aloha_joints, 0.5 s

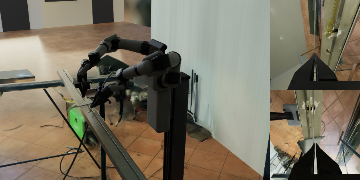R joints -93 40 -73 -104 16 55 -77, 480 -79 1147, 0 1 -100, 100 0 0, 3. L joints -101 48 -94 -128 46 60 13, 469 87 1145, 78 1 -63, -63 1 -78, 2. Torso joints 675. Base. Camera 831 1649 1817, -34 -87 -34, -93 36 0
[-1.758, 0.837, -1.644, -2.242, 0.798, 1.048, 0.232, 0.02, -1.620, 0.694, -1.268, -1.818, 0.277, 0.957, -1.349, 0.03, 0.675, 0.000, 0.000, 0.000]

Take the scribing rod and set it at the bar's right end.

[-1.758, 0.837, -1.644, -2.243, 0.798, 1.048, 0.232, 0.00, -1.614, 0.694, -1.268, -1.826, 0.276, 0.958, -1.339, 0.22, 0.675, 0.000, 0.000, 0.000]
